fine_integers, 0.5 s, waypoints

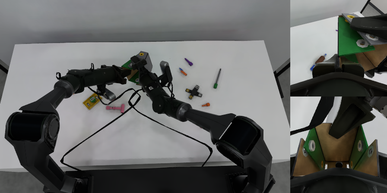R 435 74 232, 83 42 -36, 28 25 93, 99. L 429 121 217, 43 -72 -54, -65 -67 37, 3. Camera 20 38 954, 38 2 -93, -1 -100 -2
43488,7444,23205,10471,18998,12231,9940,42946,12077,21739,22062,-6507,9273,302

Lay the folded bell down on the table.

43467,7521,23032,10417,19075,12150,4878,43141,12225,21792,22101,-6199,9391,0
